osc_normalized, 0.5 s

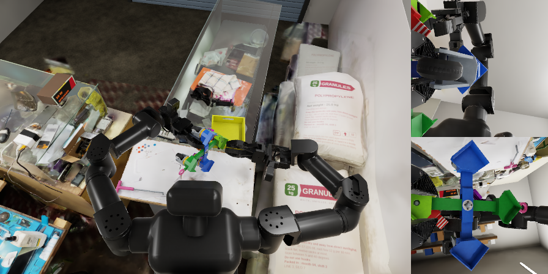R 384 -141 176, 21 98 0, 17 -3 98, 33. L 379 -34 220, -66 -74 9, -73 67 15, 24. Camera -159 -7 1091, 55 -3 -84, -2 -100 3

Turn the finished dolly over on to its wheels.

[-0.011, 0.036, -0.007, 0.000, 0.000, 0.000, 0.37, -0.002, 0.001, -0.001, 0.000, 0.000, 0.000, 1.00]
